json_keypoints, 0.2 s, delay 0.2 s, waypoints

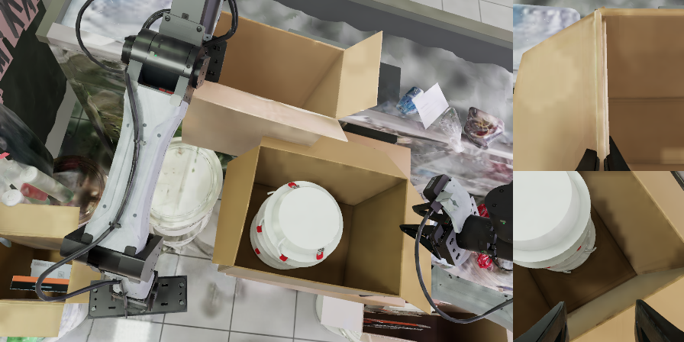R 100 -198 300, 39 43 -82, 73 -69 -1, 45. L 399 190 349, 65 -13 -75, -23 -97 -3, 4. Camera -5 206 892, 31 -19 -93, -6 -98 18
{"right": {"points": [53.5, -248.6, 398.6, 76.3, -175.4, 300.9, 123.3, -219.7, 299.9]}, "left": {"points": [321.6, 205.1, 439.2, 396.7, 178.2, 348.8, 402.2, 201.3, 349.6]}}

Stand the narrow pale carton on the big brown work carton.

{"right": {"points": [22.4, -227.0, 395.1, 42.0, -150.1, 299.5, 91.7, -190.5, 298.7]}, "left": {"points": [310.5, 133.2, 422.8, 390.7, 117.4, 334.4, 393.4, 137.2, 335.6]}}
